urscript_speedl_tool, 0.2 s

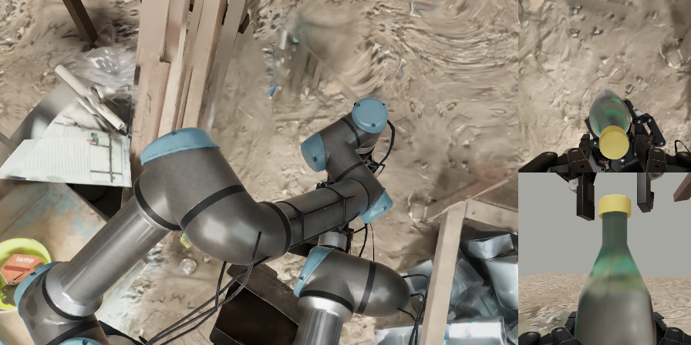R 240 1441 506, 21 -1 98, 98 0 -21, 75. L 234 1323 491, 0 100 -1, 78 -1 -62, 53. Camera 1675, 0 94 34, 100 0 0

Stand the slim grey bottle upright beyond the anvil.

speedl(in_tool([0.000, 0.000, 0.000, -0.01, 0.04, 0.00]), a=5) # right
rq_move(0) # right
speedl(in_tool([-0.002, -0.008, -0.117, -0.03, -0.02, 0.06]), a=5) # left
rq_move(97) # left
